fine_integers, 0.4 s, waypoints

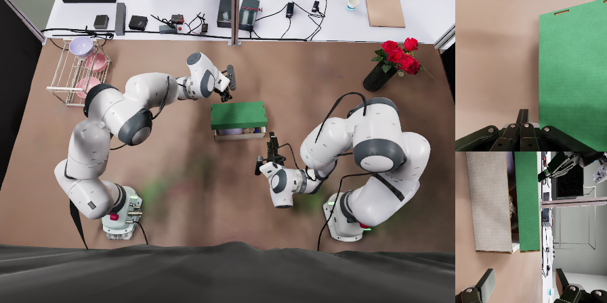R 309 -177 104, 97 10 -24, 24 1 97, 76. L 545 27 84, 4 -42 -91, -100 -10 0, 0. Camera -147 4 1219, 32 2 -95, 3 -100 -1
30897,-17714,10406,13410,14573,11635,7556,54480,2709,8425,20877,-18912,4571,13

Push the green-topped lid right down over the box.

30787,-18025,10365,13356,14849,11425,7594,53447,1466,4647,20768,-18754,4754,0
